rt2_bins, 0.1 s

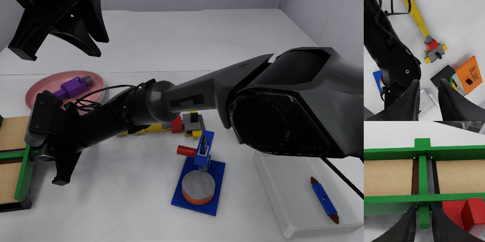R 322 243 60, 4 87 -49, 97 9 24, 16. L 331 90 278, 34 -27 -90, 83 -36 42, 18. Camera -2 -16 427, 74 -4 -67, -5 -100 0

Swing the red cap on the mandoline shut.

0 131 119 131 128 128 125 215 128 128 128 128 128 128 210
